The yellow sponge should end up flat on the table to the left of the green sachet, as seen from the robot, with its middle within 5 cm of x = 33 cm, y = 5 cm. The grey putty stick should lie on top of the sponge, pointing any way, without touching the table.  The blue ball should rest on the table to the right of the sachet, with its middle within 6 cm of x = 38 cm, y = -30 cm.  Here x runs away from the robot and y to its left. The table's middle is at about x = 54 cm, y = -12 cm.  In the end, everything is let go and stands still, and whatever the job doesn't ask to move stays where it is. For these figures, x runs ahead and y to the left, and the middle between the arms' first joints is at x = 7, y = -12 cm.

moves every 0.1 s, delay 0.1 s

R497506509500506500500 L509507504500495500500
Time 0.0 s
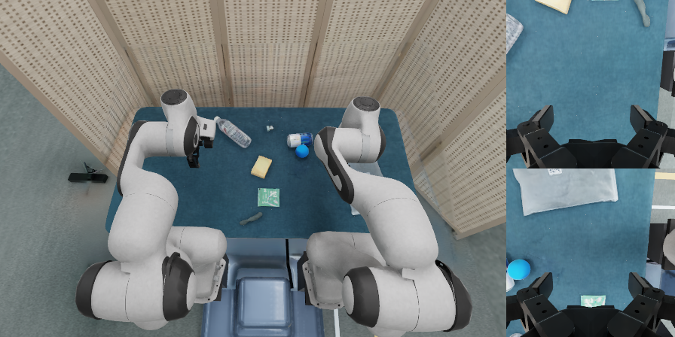C563 R577733372501600497497497400085e570646256 L449729381501600502496502400085e446647260

R494511518500511500500 L518514509500490500500
R489519530500518500500 L533525516499483500500
R485527538499523500500 L546537521498478499500
R484531544498525501500 L553546524497475499500
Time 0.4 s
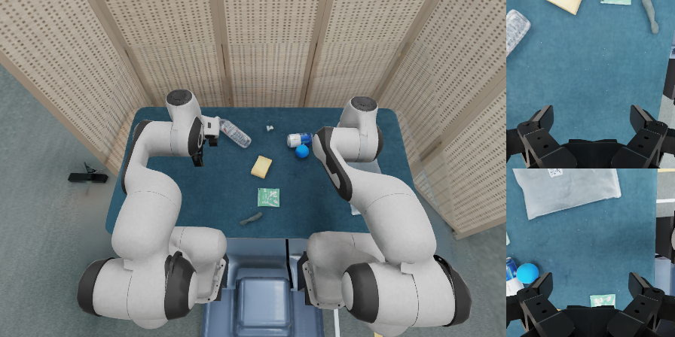C563 R575735376502600500487500401085e569645260 L453731383500600504506504400085e447646262

R484533547498526501500 L556550525496473498500
R484532548498527501500 L556551526496472498500
R484532548498527502500 L555549526496472498500
R484531547498527502500 L555546528497472497500
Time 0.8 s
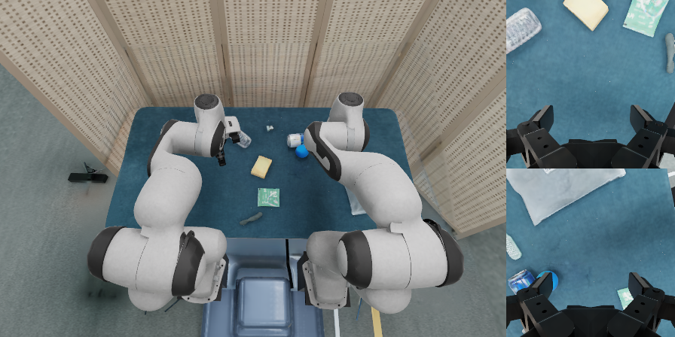C563 R571743388502600500462501408085e568640275 L468743390498600504532504405085e451641275

R484530547498527502500 L556544529497472497500
R484530547498527502500 L556544530497472497500
R483530547499527502500 L555544530496471497500
R483531547499527502500 L553546531496471497500
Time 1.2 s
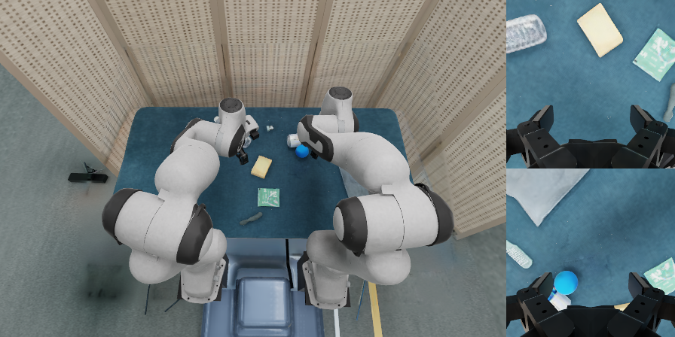C563 R567751401502600500439501421085e568638292 L484755396499600504557504418085e454639292

R484533546499527501500 L550548532496472498500
R486534545499526501500 L546552531497472499500
R488536545499526500500 L545556530497472499500
R489539543499526499500 L538558526497474499500
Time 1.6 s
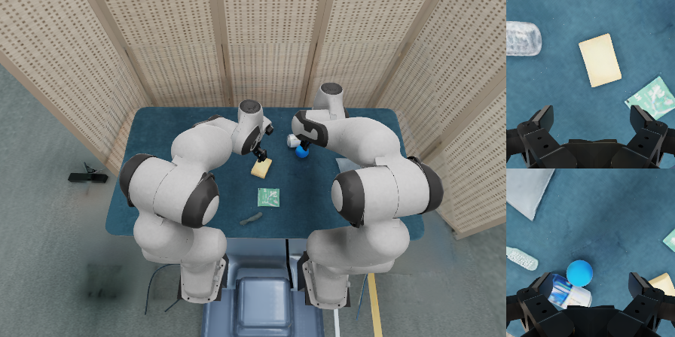C563 R562759413499600500420499440085e570640308 L499767403500600502578502437085e456640311

R490541541499526499500 L533558521497476499500
R490544535500525499500 L523551514497483499500
R491546530500524499500 L514544510498489500500
R493542521500518499500 L507529507499494500500
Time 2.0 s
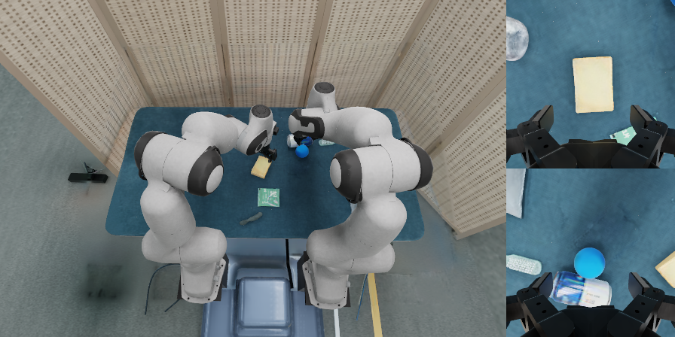C563 R560770423499600500407499464085e572644323 L508781407501600500590499456085e457645329

R496537513499512499500 L503516505499497501500
R499524508499506499500 L502508504
R500513505500503499500 L502504503
R501505505 L501504502
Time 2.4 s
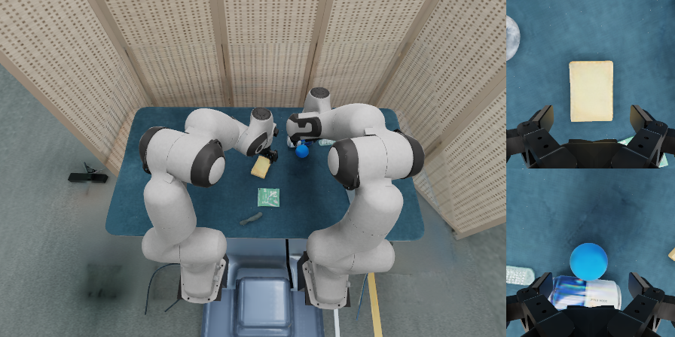C563 R558780426498600499403498476085e572648332 L509786408502600499591498459085e458648335

R500502504 L501505501
R500502503 L501505501
R500502502 L501504500
R500503502 L500504500
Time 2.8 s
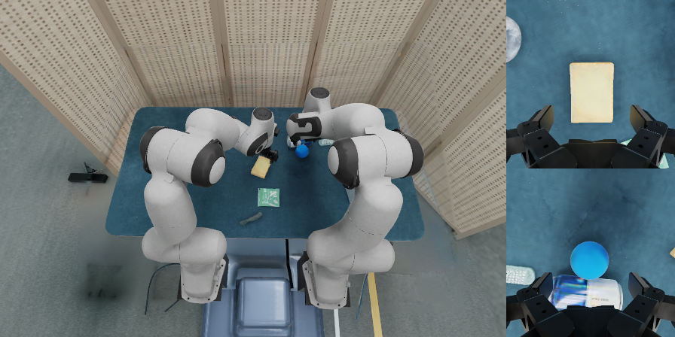C563 R558780427499600500403499476085e572649332 L509786409501600500591499460085e458648335

R500503501 L500502501
R500503501
R501502501
R501502501
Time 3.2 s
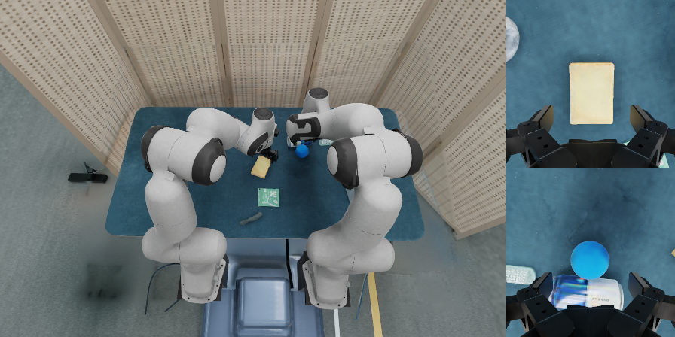C563 R558780427500600500403500477085e572649333 L509787409500600499592499460085e458649336

hold
hold
hold
hold
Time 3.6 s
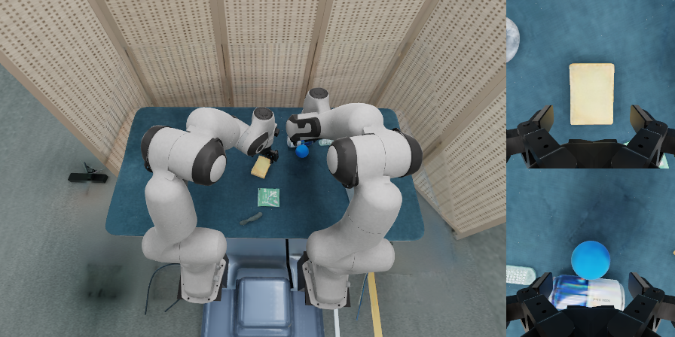C563 R558781427500600500403500477085e572649333 L509787409500600499592499460085e458649337

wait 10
R500514498 L499511498
R500529497 L499523498
R500529497 L500524498
R501539496 L501532498500498499500
R501543496 L502538499
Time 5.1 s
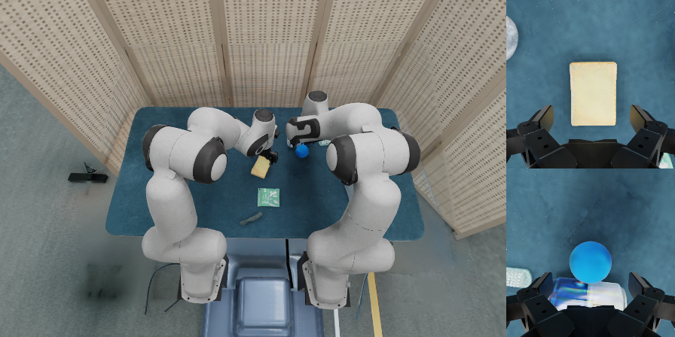C563 R558786428500600500403500476085e573651336 L508790409499600499591501459085e458650338

R501541497 L502538500
R500539497 L502536501
R500530498 L502529502
R500521499 L503522503
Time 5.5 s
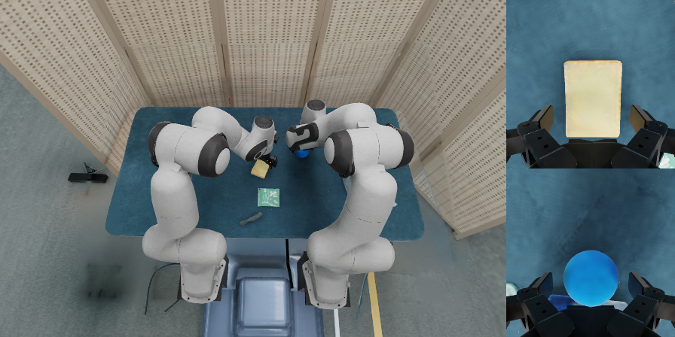C563 R558798427499600500403499476085e573656343 L508799407499600499592500460085e460654343

R500511501 L503514505
R500503502 L503509506
R500500503 L503506507
R500499503 L503505507
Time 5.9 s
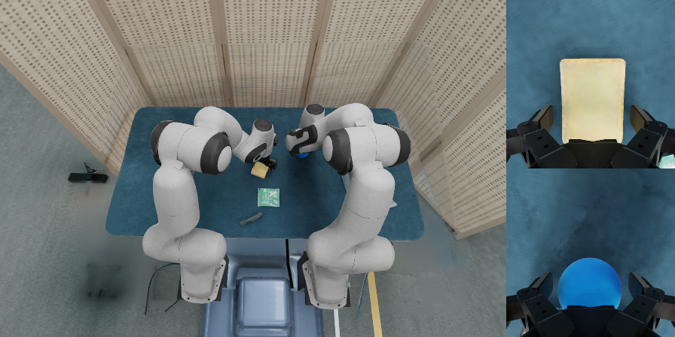C563 R558802426499600499403499476085e573658345 L508802407499600498592500460085e460655346

R501499502 L503505506
L503506505
R501500501500501499460 L502505503501500499460
R500500500500501499460 L502504502500500499460
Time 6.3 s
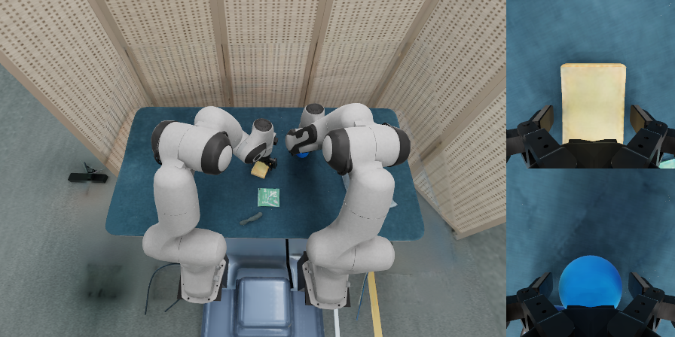C563 R558802427499600500403499476085e573658345 L508803408500600499592500461085e461656346

R500500500500500499460 L501502501500500500460
R500500500500500500472 L500500500500500500472
R500500499500500500486 L500499500500500500486
R500501499500500500490 L499499499500500500488
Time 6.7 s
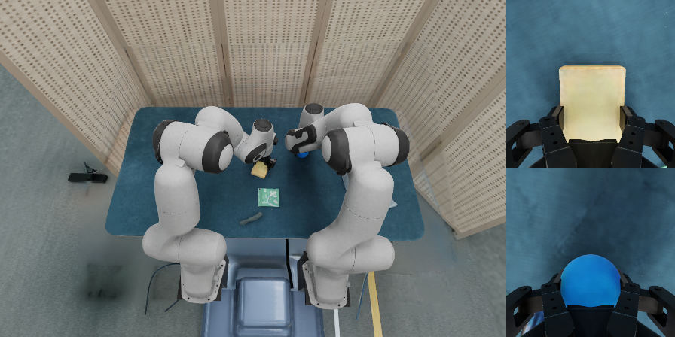C563 R558802427500600500403500477051e572658345 L509804409501600499592499461056e461657347

R500501499500500500490 L499499499500500500488
R500501499500500500490 L499499499500500500488
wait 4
R501491496 L499490499
R501482492 L499480499
R502467490 L499466499
R502453486 L499452498
R502445484 L499447496
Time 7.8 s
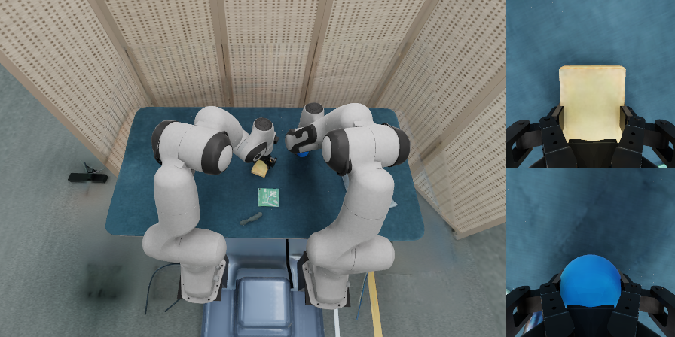C563 R559799427501600501403501477051e572657344 L509801410500600501592500461056e461655345

R501444481 L497447494
R500458482 L496462492
R499473483498500502490 L495478490
R499487485498500503490 L496491488497501499490
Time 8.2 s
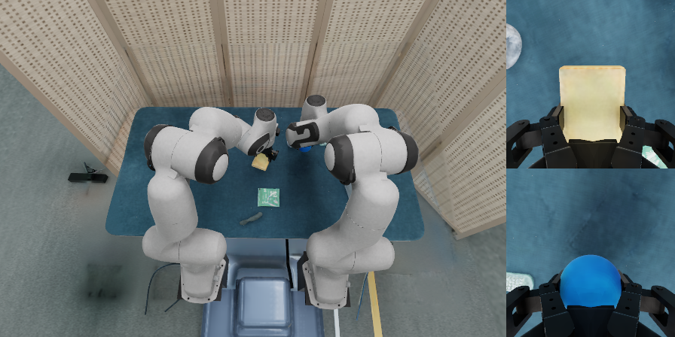C563 R559787426503600502403503477051e571651336 L510788411499600502592502461056e459650338

R498494487497500503490 L496497487497501498490
R498496489497499503490 L497498488497501498490
R498495491498499503490 L498498489497501498490
R499494493498499502490 L498496492
